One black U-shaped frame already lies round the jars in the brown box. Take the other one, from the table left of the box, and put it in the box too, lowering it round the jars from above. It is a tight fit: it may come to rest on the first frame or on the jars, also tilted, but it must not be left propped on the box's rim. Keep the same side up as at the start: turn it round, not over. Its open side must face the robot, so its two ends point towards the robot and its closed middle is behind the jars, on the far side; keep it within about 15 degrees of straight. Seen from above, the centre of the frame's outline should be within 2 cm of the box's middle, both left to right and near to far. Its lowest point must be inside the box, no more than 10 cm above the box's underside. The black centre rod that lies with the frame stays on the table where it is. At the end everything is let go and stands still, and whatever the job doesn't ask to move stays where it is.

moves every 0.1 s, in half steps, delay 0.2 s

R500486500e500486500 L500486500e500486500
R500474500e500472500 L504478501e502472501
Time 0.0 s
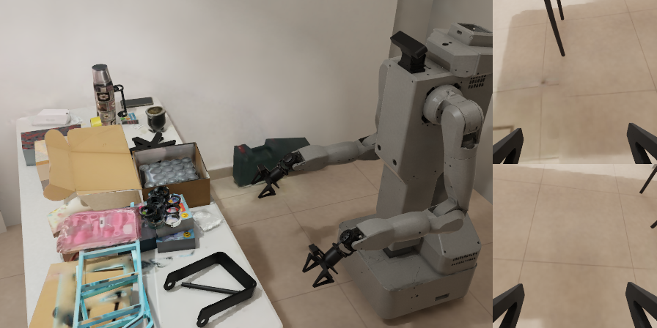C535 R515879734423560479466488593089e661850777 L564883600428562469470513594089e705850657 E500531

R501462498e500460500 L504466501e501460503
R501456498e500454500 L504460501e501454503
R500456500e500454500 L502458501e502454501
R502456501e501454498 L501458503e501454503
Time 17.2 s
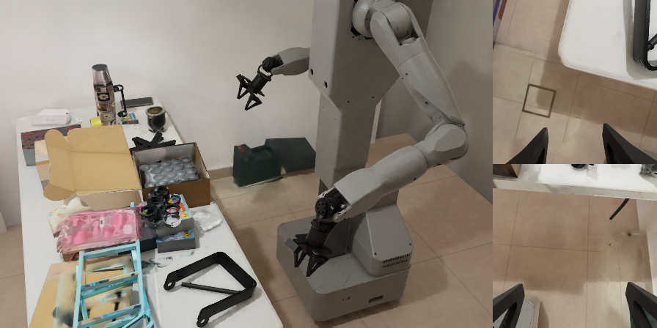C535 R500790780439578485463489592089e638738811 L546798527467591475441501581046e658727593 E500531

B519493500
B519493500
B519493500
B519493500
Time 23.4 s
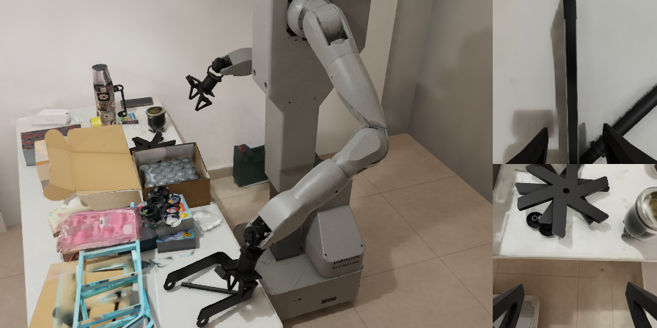C535 R445790778439578485463489592089e584738809 L496828531468592476441500581046e599729591 E500531

L495500483
L493498489
L494500494
L496506499
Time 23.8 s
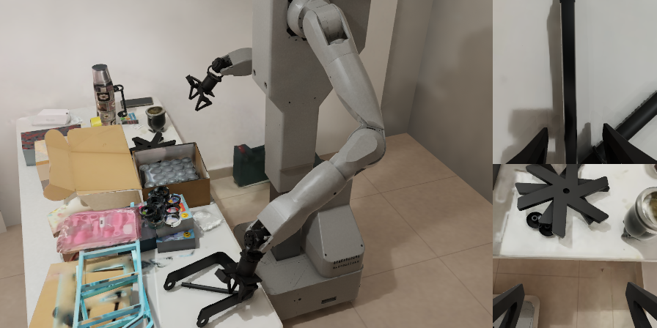C535 R445790778439578485463489592089e584738809 L496831531468592476441500581046e597729590 E500531

L496506499
L496502501
L494496498
L495494496
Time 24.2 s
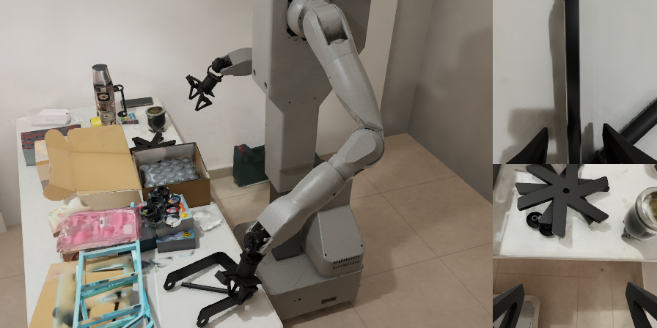C535 R445790778439578485463489592089e584738809 L496833531468592476441500581046e596730591 E500531

L495494496
L496496499
L498496499
Le498490493
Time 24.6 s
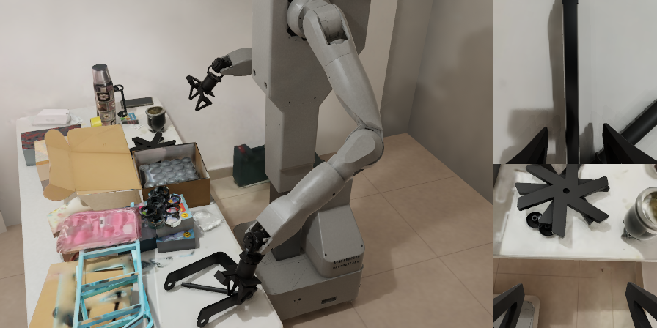C535 R445790778439578485463489592089e584738809 L495833531467591476441500581046e596730591 E500531

hold
L501496498
L500492494
L502494494
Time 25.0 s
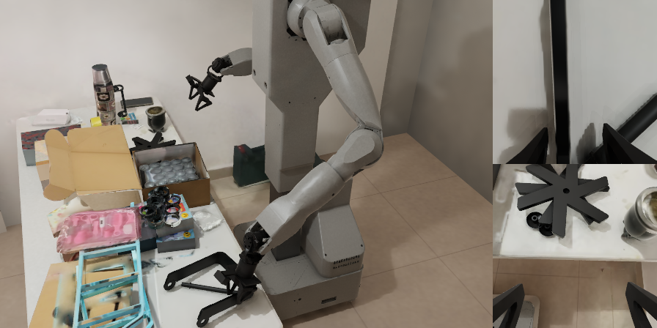C535 R445790778439578485463489592089e584738809 L495834532467592477441499581046e596729590 E500531

L501496498
hold
hold
hold
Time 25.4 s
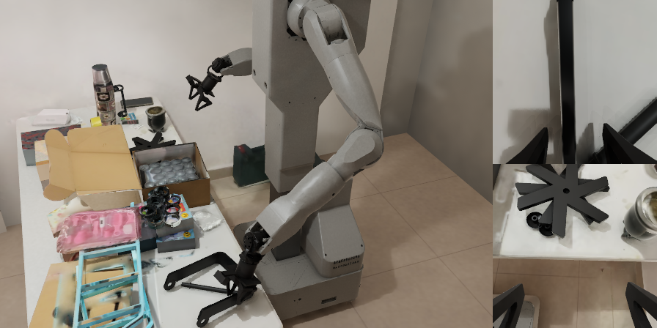C535 R445790778439578485463489592089e584738809 L495833531467591476441500581046e596729590 E500531

hold
L503496499500498500478
L506496496500498500478
L505498498500500500464
L503498497500500500478
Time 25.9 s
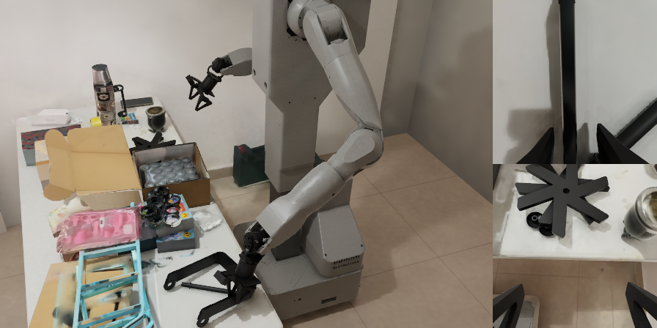C535 R445790778439578485463489592089e584738809 L495833531467591476441500581029e596729590 E500531

L503498499500500500490
L502498501500500500492
L502498501500500500492
L502498501500500500492
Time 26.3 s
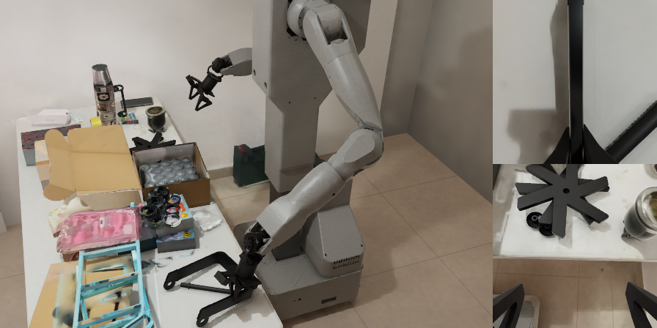C535 R445790778439578485463489592089e584738809 L496833530467591476441500580009e596729590 E500531

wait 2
L500490500
L500486500
L502470501
L497454501
L496430501
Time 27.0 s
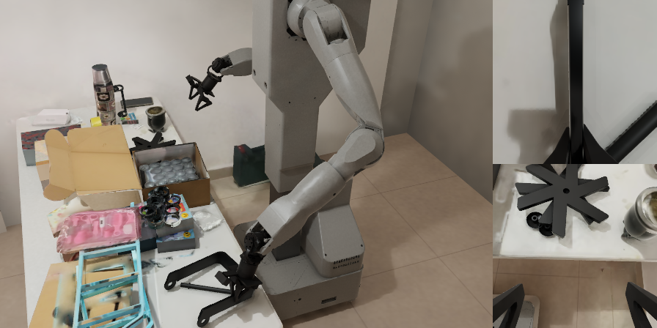C535 R445790778439578485463489592089e584738809 L496832530467591476440500580009e597728589 E500531

L499416497
L502400501
L504392501e537428460
L502386507e535418455
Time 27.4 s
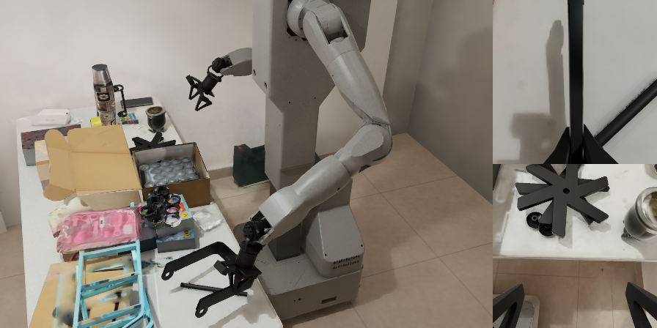C535 R445790778439578485463489592089e584738809 L495819530467591476440499580009e602723586 E500531

L501380503
L486390510499512497492
L477412528501518496492e504416453
L456440552503530497492e480420448
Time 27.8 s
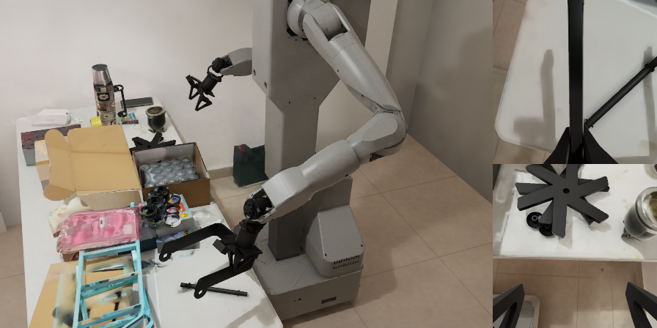C535 R445790778439578485463489592089e584738809 L495797529467591475440500580009e608710579 E500531

L441448560501538496492
L422460566499548497492
L401464571499552502492e437490474
L394474583500558500492e428500476
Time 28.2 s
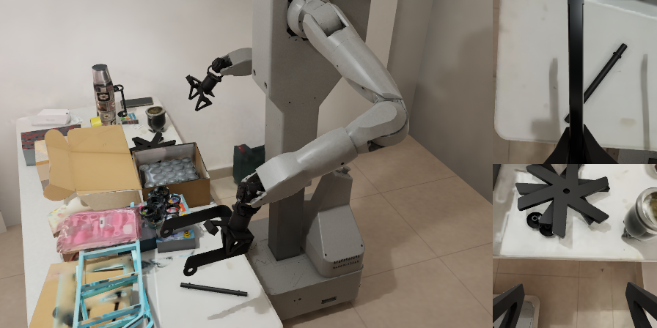C535 R445790778439578485463489592089e584738809 L489789539466593484458500591009e605698572 E500531

L391482604501568496492e416510481
L379476619499578496492e405514481
L368474633499586496492e392520483
L359472652499596496492e376522484
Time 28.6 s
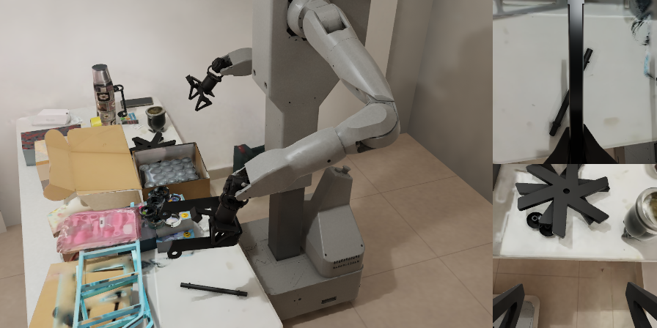C535 R445790778439578485463489592089e584738809 L479788549464593493479499598009e598699569 E500531

L354472671498604495492e362524487
L353476688496614492492e349524489
L350474701496622492492e333526492
L348470713494630492492e320524493
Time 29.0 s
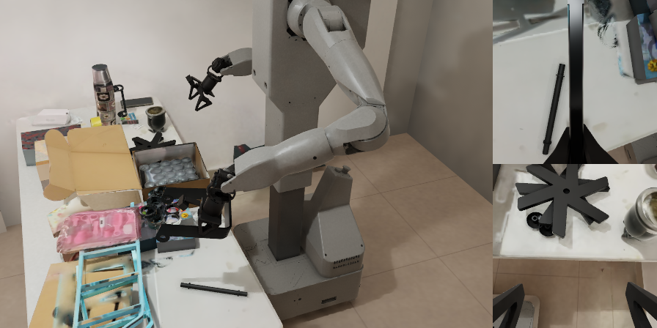C535 R445790778439578485463489592089e584738809 L469787560463593502501499600009e591701568 E500531

L345468727493638491492e303522498
L347466739491644490492e291522504
L348466750489652490492e278520510
L353464760485656488492e266518519
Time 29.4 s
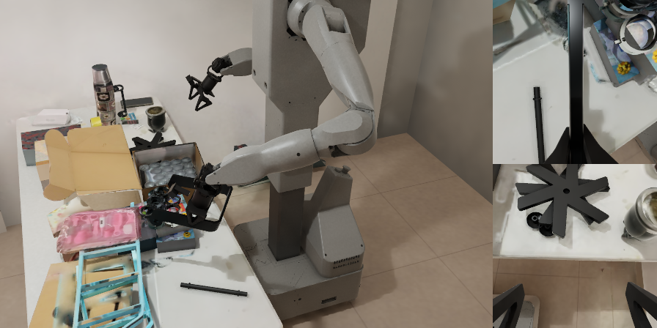C535 R445790778439578485463489592089e584738809 L459787573465593512527498596009e582704568 E500531

L357464765483662488492e255516526
L361462771481666489492e248514536
L369462774478668490492e242510546
L378460773475668491492e238506556
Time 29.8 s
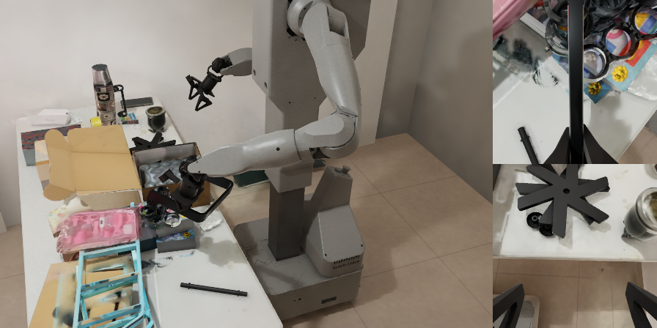C535 R445790778439578485463489592089e584738809 L449788591470592523556497583009e570707569 E500531

L385460771474668491492e238504568
L392460767473666493492e240500580
L402460758472660496492e247498591
L410460748471652498492e259494599
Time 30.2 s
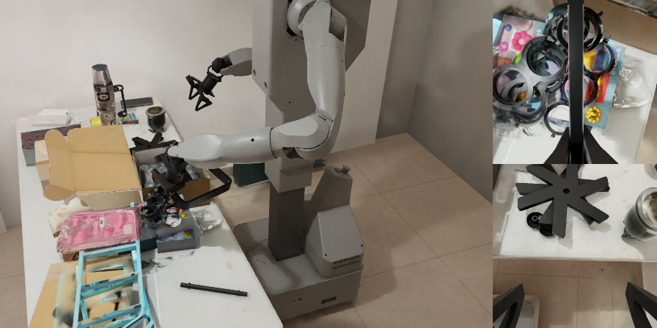C535 R445790778439578485463489592089e584738809 L439787614482593533585498553009e552710573 E500531

L417462734472644501492e273490608
L426464720476634502492e292490613
L432468709478624503492e309488619
L439470703482618504492e324486624
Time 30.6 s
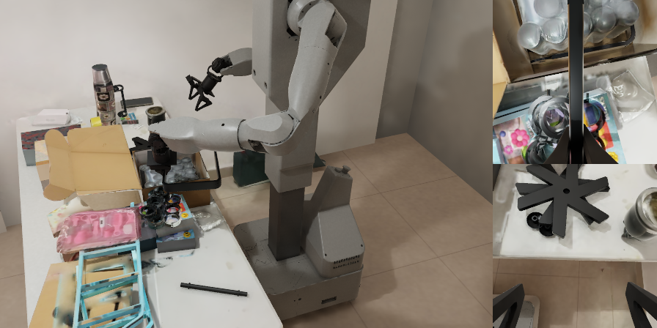C535 R445790778439578485463489592089e584738809 L431785640500595532600500502009e529712581 E500531

L444472699485612507492e337484631
L447474698487608508492e348482635
L452476695489602507492e359480639
L454478690491598507492e369476642
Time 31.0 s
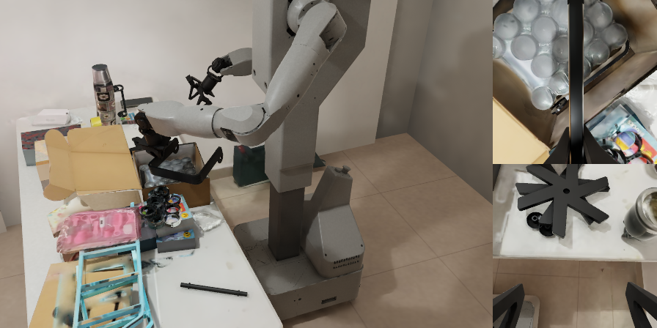C535 R445790778439578485463489592089e584738809 L424784663512597523590500456009e509712594 E500531

L457480686493594508492e378474648
L461482675493588508492e392474644
L465484666495582507492e406474641
L470490640496566505492e426480624
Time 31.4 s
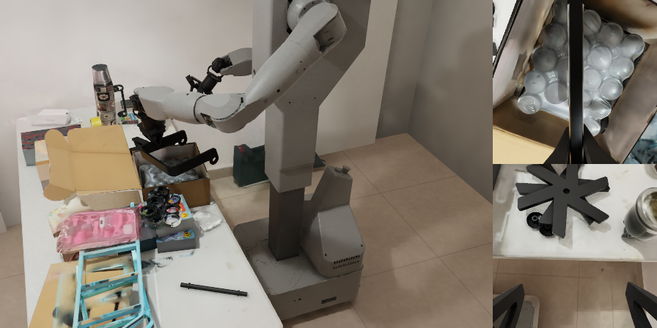C535 R445790778439578485463489592089e584738809 L419783685517598514564500423009e494710611 E500531

L476496615498552506492e446486604
L484504575499532504492e470496572
L495510538499514502492
L500516506
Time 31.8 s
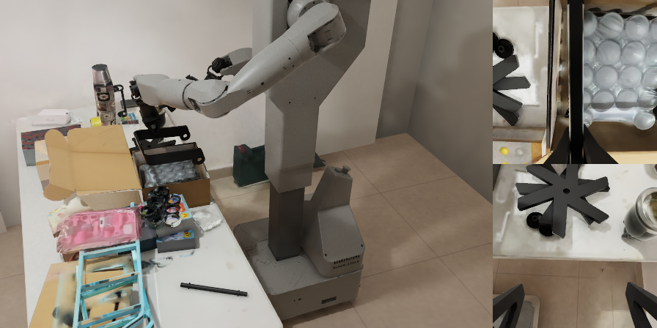C535 R445790778439578485463489592089e584738809 L415783705518598505532499405009e483709628 E500531

L496518488
L500512494
L502506501
hold
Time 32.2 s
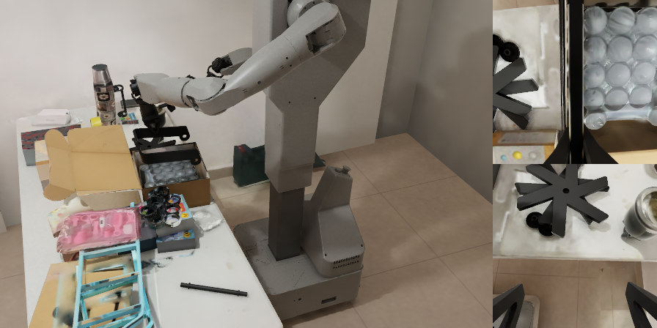C535 R445790779439578485463489592089e584738809 L414786708517598504529499404009e481709633 E500531

hold
hold
hold
hold
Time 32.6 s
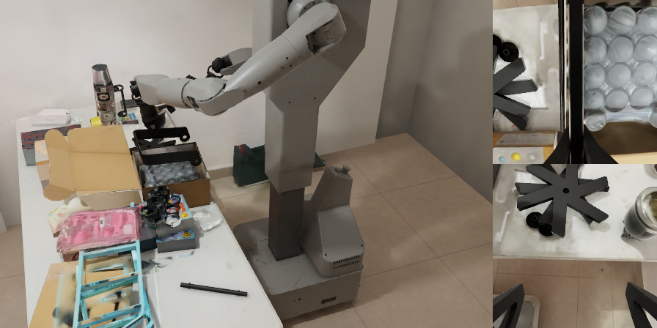C535 R445790779439578485463489592089e584738809 L414787708517598504529499404009e482710633 E500531

hold
hold
L501496503
L499496502
hold
L499496502
L500496500
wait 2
L503502499
L504506499
L510520497
L510532495500502500492
L509542493
L506546494e519532519
L503544499e519534524
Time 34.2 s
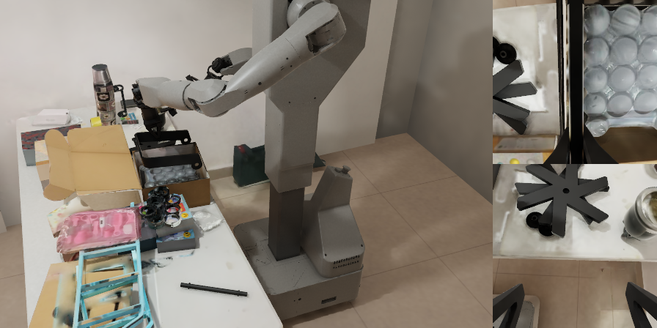C535 R445790779439578485463489592089e584738809 L415791708517599504528500404009e483712633 E500531

L508544507
L508538507
L503530503
L498524499
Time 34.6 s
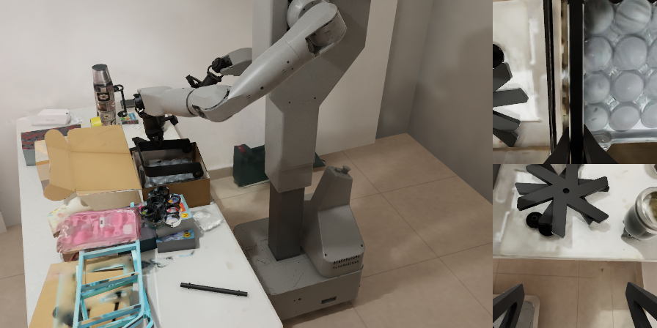C535 R445790779439578485463489592089e584738809 L416801707517598504528499404009e486717636 E500531

L498524499
L500526500e509516522
L501526503e511518523
L506526506
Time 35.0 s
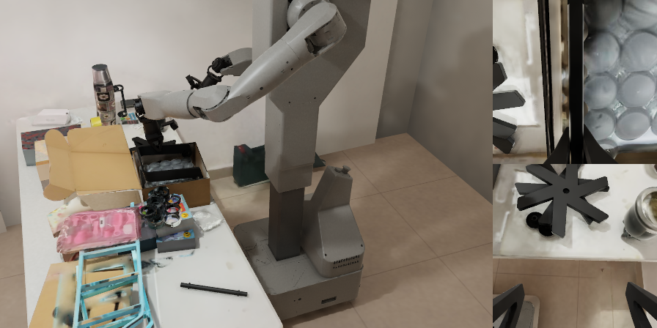C535 R445790779439578485463489592089e584738809 L415806706516599504528499404009e486719639 E500531

L504522506
L501514503
L498510499
L500510500
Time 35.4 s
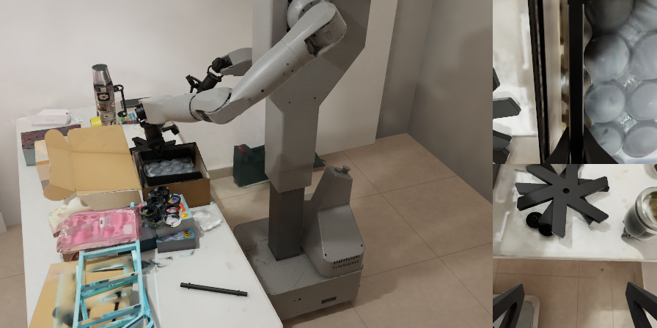C535 R445790779439578485463489592089e584738809 L416812707517598504528499404009e488722643 E500531

L500510500
L502506501
L502504501
hold
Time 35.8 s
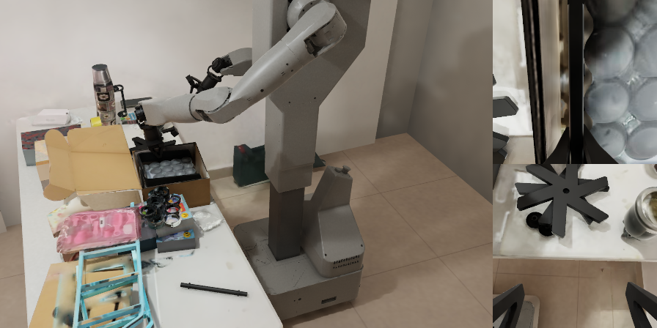C535 R445790779439578485463489592089e584738809 L415814707517598504528499404009e488722644 E500531

hold
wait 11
L500498500500500500514
L500498500500500500509
L500498500500500500508
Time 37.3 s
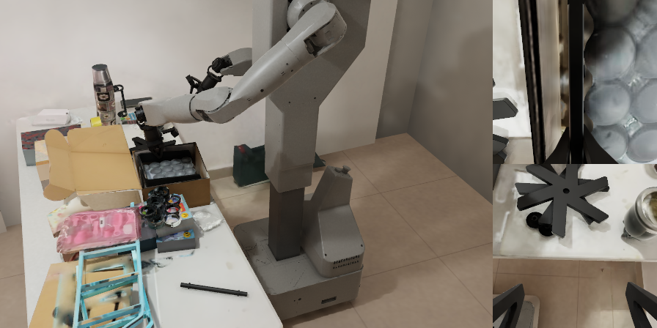C535 R445790779439578485463489592089e584738809 L415814707517598504528499404009e488722644 E500531

L501498504
L501498503
L501498503
L501496503
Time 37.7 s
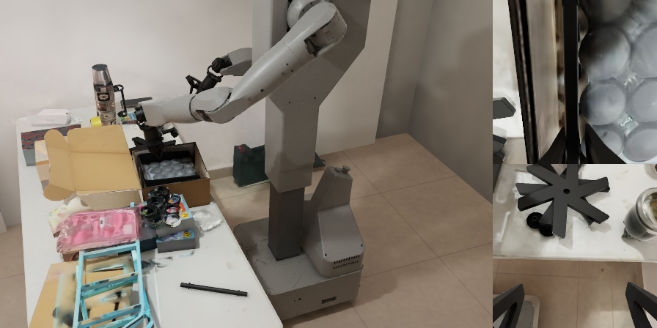C535 R445790778439578485463489592089e584738809 L415814706517598503528498404016e488722644 E500531

L502492501
L503482499
L502472494
L501446496
L498426495
L490400492500502500508
L485386488499502502507
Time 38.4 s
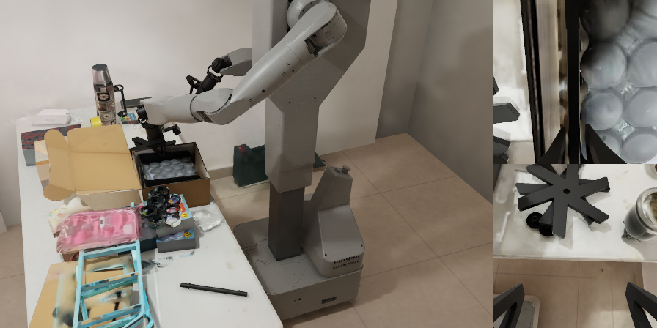C535 R445790778439578485463489592089e584738809 L418810707518598504528499404017e488722641 E500531

L488386487499500502519
L491394488497500501516
L493422489497500501516
L493444491499502502508
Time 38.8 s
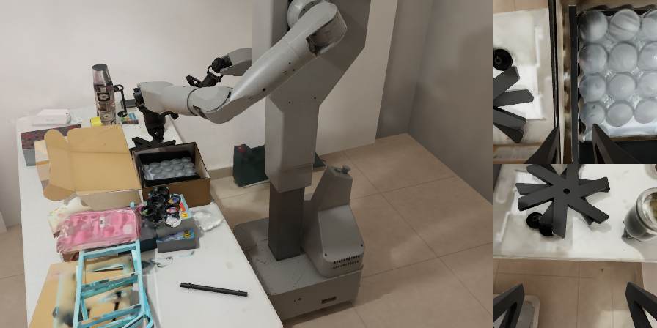C535 R445790778439578485463489592089e584738809 L417791707519598505528499404033e486717634 E500531

L494468492499502502505e487468483
L497482490e489474488
L496486488
L493482491
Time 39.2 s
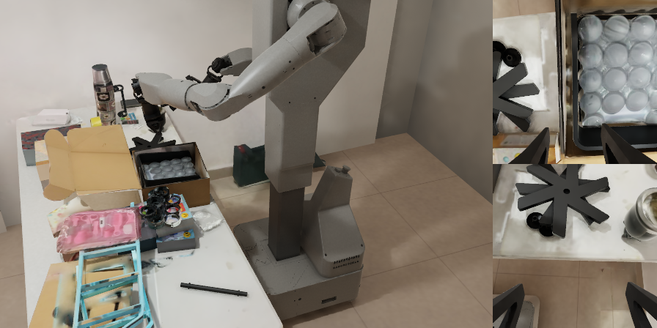C535 R445790778439578485463489592089e584738809 L417784707518598505527500404044e485713631 E500531

L496486492
L496488492
L496488494
L498492495
